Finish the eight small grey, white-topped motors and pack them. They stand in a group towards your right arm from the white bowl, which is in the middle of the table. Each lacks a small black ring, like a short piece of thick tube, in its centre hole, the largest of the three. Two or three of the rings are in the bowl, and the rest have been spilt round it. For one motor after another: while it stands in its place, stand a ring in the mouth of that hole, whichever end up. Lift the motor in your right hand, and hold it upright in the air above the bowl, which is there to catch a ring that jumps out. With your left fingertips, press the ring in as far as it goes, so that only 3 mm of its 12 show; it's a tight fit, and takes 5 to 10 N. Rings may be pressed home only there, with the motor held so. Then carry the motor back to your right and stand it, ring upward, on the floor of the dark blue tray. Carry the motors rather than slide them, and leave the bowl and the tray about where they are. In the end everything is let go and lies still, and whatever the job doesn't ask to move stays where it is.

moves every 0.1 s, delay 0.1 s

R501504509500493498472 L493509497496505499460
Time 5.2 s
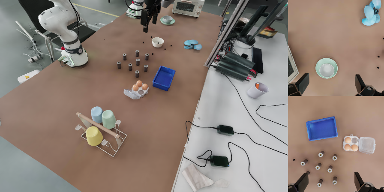C555 R518591411502600506450506414089e406528451 L624577625495600502449499414088e526530683

R503509518501486496472 L486519493492509497460
R503513527501480494473 L476528490487515495460
R502514535502478493490 L465533491484518495460
R499512539502477492500 L457534494482519494460
R496510540503476491500 L454534497482519493460
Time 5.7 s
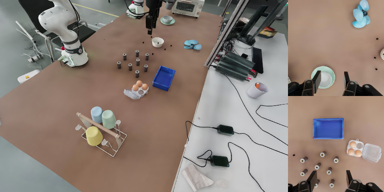C555 R521596417505600507468508406061e406527452 L621586620498600490438491422042e520528687

R494509540503476491500 L454535498482519493465
R493509539503476491500 L455536498482519493480
R493510539502476491500 L458536497482519493491
R494510539502476491500 L460535496481519492500
R494510539502475491500 L461534494481519492500
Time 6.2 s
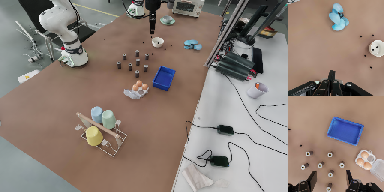C555 R523601430511599511500512401061e402526456 L608600615499595469420481444000e504524695

R494510538502475491500 L460533493481519492500
R495509538503476491500 L460532492482519492500
R495509537503476491500 L461531491482519492500
R495509537503476491500 L462530490481518492500
R496509537502476491500 L463529490481518492500
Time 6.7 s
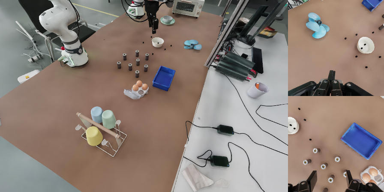C555 R524607442515597518532512406061e399525458 L596615611496585448407477471000e498523700

R496509537502476491500 L464529490481518492500
R496508538502476491500 L464528490482518492500
R496508538503476491500 L465528489482519491500
R496508537503476491500 L467530488482518491500
R496508536503476491500 L469532487482518492500
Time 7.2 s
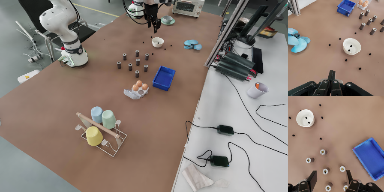C555 R525613455517595525561510422061e399525460 L583628607487572431402482499000e500524702

R497508536502477491500 L470535486482519493500
R498509536502477491500 L472534486483519494500
R499509536503477491500 L475532486484517495500
R500509533503479492500 L480527487487514495500
R501508529503481493500 L483522488488512496500
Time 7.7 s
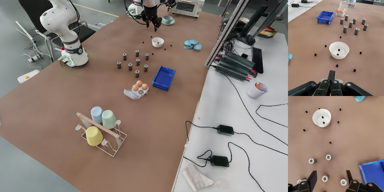C555 R525618467517593532583504444061e399525461 L571641603476558422403493525000e507524697

R502506522503485494500 L487515489490509497500
R503505518503489495500 L491509490492507497500
R503503512502493497500 L497503492494504498500
R503501509502497498500 L501499492496503499500
R503500507502498498500 L502496493497501499500
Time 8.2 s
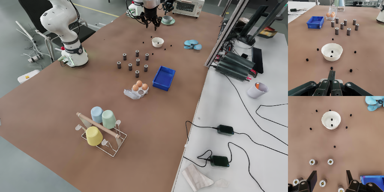C555 R525620473515592535591501459061e400525461 L566648602469552420406498535000e513525691

R503499506502499498500 L503496494497501499500
R503499506502499498500 L502497494497501499500
R502499506 L501497495
R502499506 L501497495
R502499506 L501497495
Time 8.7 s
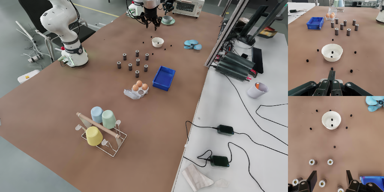C555 R525620473516592535591500459061e400525461 L566647601469552420407499536000e514525691

R502499506 L501497495
R502499506 L501497495
R501499505 L502498495
R501500503 L502500496
L501501498
hold
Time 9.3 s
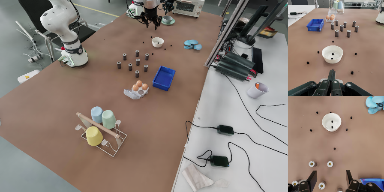C555 R526620474516592537592500460061e400525461 L566647600469550419407500536000e514526691

hold
hold
hold
R502509506501500500477
R504518511501500500477
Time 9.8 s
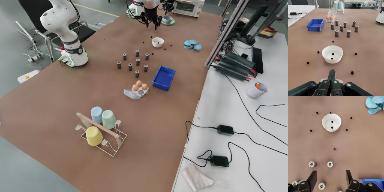C555 R526620475517591537592500460060e401525461 L566647600469550419407500536000e514526691

R508533520502500500478
R510545526502500500495
R514557533502500499500
R516564537503500499500
R517567539503500499500
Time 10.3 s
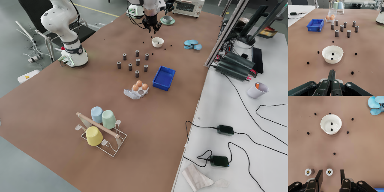C555 R529634483518590539591499459038e408528461 L566647600469550419407500536000e514526690

R517568539503499499500
R518564537503499499500
R518561536503499499500
R518555531504500499500
R518551528504500499500
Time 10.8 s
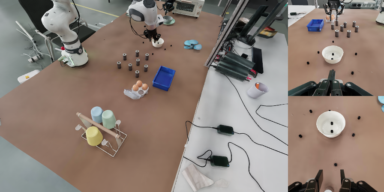C555 R533661497519589542591500459038e424535461 L566647600469550419407500536000e514526690

R517546520504500499500
R515543514504499499500
R513537510503499499500
R512532507503499498500
R511525505503500498500
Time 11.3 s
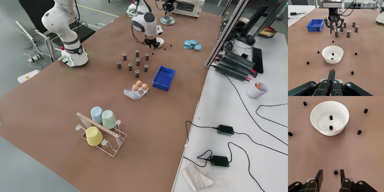C555 R535680503519588544591500459038e437545460 L566647600469550419407500536000e514526690

R510520505503500499500
R509513504
R509508503
R509502503
R508498503
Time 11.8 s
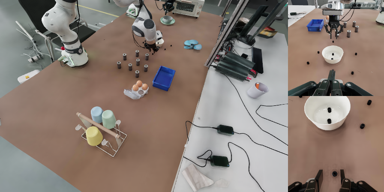C555 R536689503519588544591500459038e442550459 L566647600469550419407500536000e514526690

R508495503
R507494504
R507494504
R506495503
R506495503
R506495503
R506495503
R506495503
R506495503
R506496502
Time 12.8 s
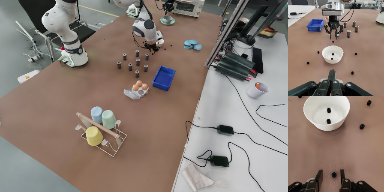C555 R537688504520587545591500459038e442551458 L566647600469550419407500536000e514526690

R504498501
R502500501
hold
hold
hold
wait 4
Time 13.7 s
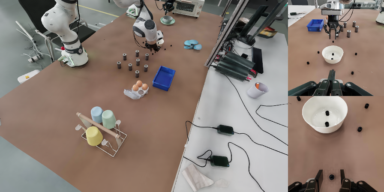C555 R538688504520587546591500459038e443552457 L566647600469550419407500536000e514526690

R499504501500500500491
R499507500500500500491
R499509500500500500492
R500510500
R502510500
R503507499
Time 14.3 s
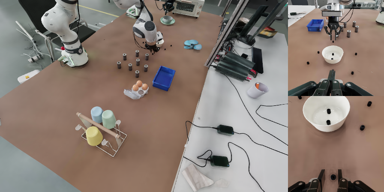C555 R537690504519587546592501460029e444553457 L566647600469550419407500536000e514526690

R503507499
R503508499
R502506499
R502504499
R502502499
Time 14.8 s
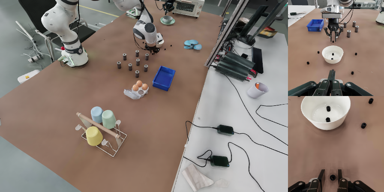C555 R537693504519586547592502460029e445554457 L566647600469550419407500536000e514526690

R502501499
R502500498
R501501499
hold
hold
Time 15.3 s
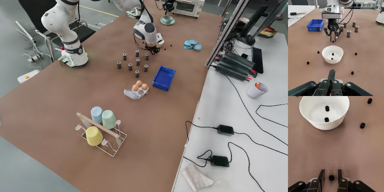C555 R538693504520586546591501460029e445555456 L566647600469550419407500536000e514526690

hold
R500500499500500500471
R500500499500500500471
R500500499500500500472
R499500499500500500489
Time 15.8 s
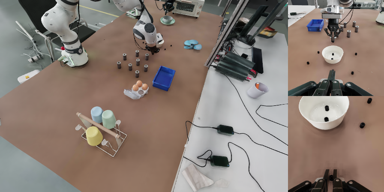C555 R538693504520586546591500459011e445555456 L566647600469550419407500536000e514526690

R499500500500500500489
R499500500500500500489
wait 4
R497489498
R495477497
R495460496
R494444496
R487437492
R480437488
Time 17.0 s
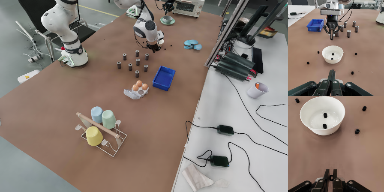C555 R540686504522585547591499460011e442552456 L566647600469550419407500536000e514526690

R468451476498500503490
R460464466498500503490
R455479460498501503490
R453489458498500503490
R457498463498500503490
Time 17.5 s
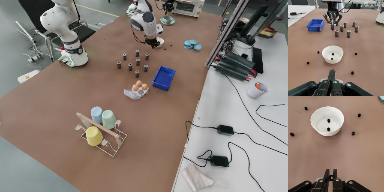C555 R534672495522586547591499459011e432541455 L566647600469550419407500536000e514526690

R461504469
R471508482
R479511491
R487508497
R492507499
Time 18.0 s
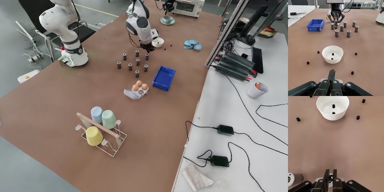C555 R525676486520586546591500460011e428539452 L566647600469550419407500536000e514526690

R495505500
R496503499
R497502499
R497501499
R497500499
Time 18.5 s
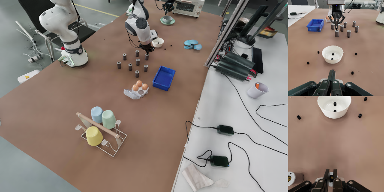C555 R524678486520587546591500460011e428539452 L566647600469550419407500536000e514526690

R497500499
R497500499
R497500499
R497500499
R498500499
R498500499
R499499499
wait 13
R499500499
R499501499
R499502499
R499503499
R499504500
R499505500
R500506500
R500507500
R501506501
R501506501
R502505501
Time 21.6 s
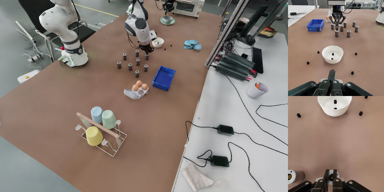C555 R523679485520587545591500459011e428539452 L566647600469550419407500536000e514526690

R502505501
R502505501
R502505501
R502505501
R502505501
R502505501
R502504501
R503502501
R503501501
R503501501
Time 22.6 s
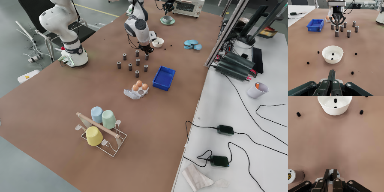C555 R522680485520587545591500459011e429539452 L566647600469550419407500536000e514526690

R503501501
R503501501
R503501501
R503501501
R502500501
hold
R500498501
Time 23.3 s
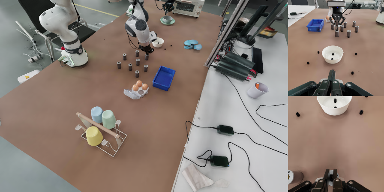C555 R523681485520587546591500459011e430540451 L566647600469550419407500536000e514526690

R500497500
R500497500
R500497500
R500497500
R500497500
R500497500500500499539
R500497500500500499539
R500497500500500500539
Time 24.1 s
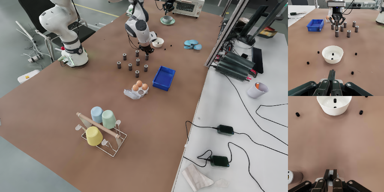C555 R523681485520587546591500459017e430540451 L566647600469550419407500536000e514526690

R499497501500500500527
R499497501500500500514
R499498501
R499498501
R499498501
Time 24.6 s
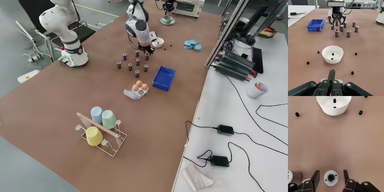C555 R524681485520587546591500459051e430540451 L566647600469550419407500536000e514526690

R499498501
R499498501
R499498501
R499498501
R498501500
R498504498
R498507497
R497510496
R497512496
R496514496
R497511497
R497511497
R498511497
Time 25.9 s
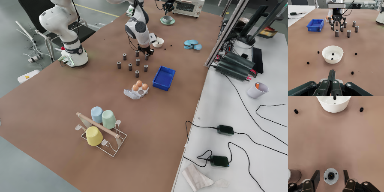C555 R523684485520587545591500459051e431542451 L566647600469550419407500536000e514526690

R499509498
R499507499
R500505499
R500503500
R500502500
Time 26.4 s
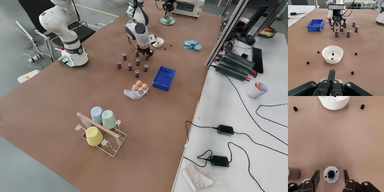C555 R522686484520587545591500459051e432542450 L566647600469550419407500536000e514526690

R500502500
R500503499
R500503499
R500503499
R500503499
R500503499
R500503499
R500502500
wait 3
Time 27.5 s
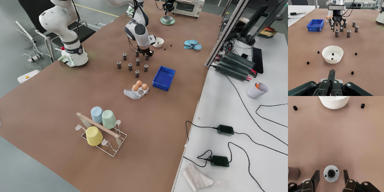C555 R522686484520587546591500459051e433543449 L566647600469550419407500536000e514526690

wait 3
R501499500500500500460
R501500500500500500460
R500500500500500500460
R500500500500500500468
R500500500500500500470
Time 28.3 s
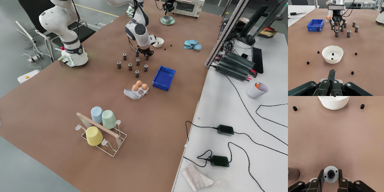C555 R523686484520587546591500459030e433543449 L566647600469550419407500536000e514526690

R500500500500500500470
R500500500500500500470
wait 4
R498489499
R496479498
R496461498
R495443498
R495434503500498501490
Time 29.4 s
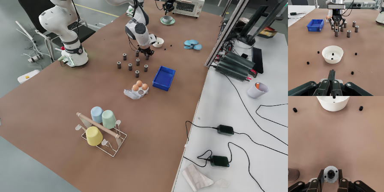C555 R524683484521586546591499460030e431542450 L566647600469550419407500536000e514526690

R495431507
R499446519498497502490
R504461530497497503490
R513480548497496503490 L497499489498500501500
R522492562497495503490 L494499478496501502500
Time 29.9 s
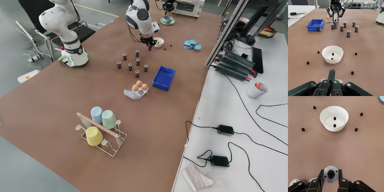C555 R527664491521585549592499462030e423535455 L566647600469550419407500536000e515526690

R528500569497495503490 L488498460492502504500
R534505571498496502490 L485499444489503505500
R537509566498497502490 L483502429486505506500
R537511559498497502490 L483506419485505506500
R535510550497497501490 L485509417485506506500
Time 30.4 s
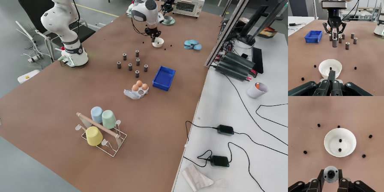C555 R536661518517585550595500468030e431540461 L560642586464537414407499538000e517527685

R533509544497498501490 L486510418485505506500
R529507538496498501490 L488509424485505506500
R526506534496498501490 L489508429486504506500
R521505528496498501490 L490508436487504505500
R517504522496498502490 L491508441488503505500
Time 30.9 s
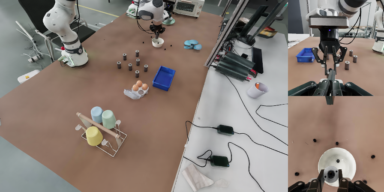C555 R546663536516585551596500471030e440549466 L552643559457518412410498544000e526535668

R513504515496499502490 L493512449489502504500
R510504509496499502490 L494517455490502504500
R507503503495500502490 L497522466492501502500
R504503499495500502490 L499525474494501502500
R502503497495500501490 L501522481496500501500
